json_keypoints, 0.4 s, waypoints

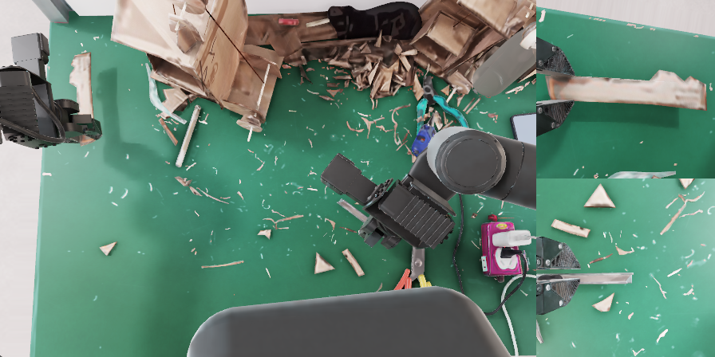R 233 -160 58, 1 0 -100, 78 -62 1, 12. L 411 378 57, 14 2 -99, 18 -98 0, 30. Camera 155 32 870, 20 0 -98, -1 -100 0
{"right": {"points": [232.5, -160.1, 177.5, 220.8, -150.3, 57.4, 245.9, -170.2, 57.6]}, "left": {"points": [394.3, 375.1, 176.3, 415.7, 353.5, 57.5, 406.7, 402.5, 57.4]}}

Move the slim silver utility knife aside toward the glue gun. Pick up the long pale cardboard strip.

{"right": {"points": [236.0, -171.6, 177.7, 228.8, -165.3, 57.7, 244.0, -178.3, 57.8]}, "left": {"points": [366.2, 367.1, 176.8, 389.9, 358.7, 59.1, 388.4, 378.7, 59.1]}}
